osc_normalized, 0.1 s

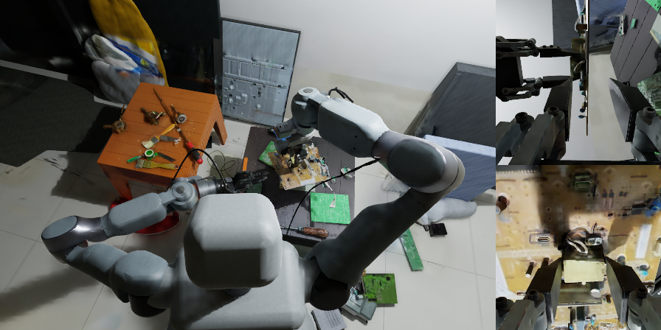R 435 -210 185, 0 -1 -100, 95 31 0, 36. L 378 -102 183, 30 -94 -13, -4 13 -99, 31. Camera -111 -11 1100, 50 -3 -86, -4 -100 1

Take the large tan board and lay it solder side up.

[0.002, -0.001, 0.002, 0.000, 0.000, 0.000, 1.00, 0.026, -0.097, -0.006, -0.003, 0.004, -0.002, 0.39]
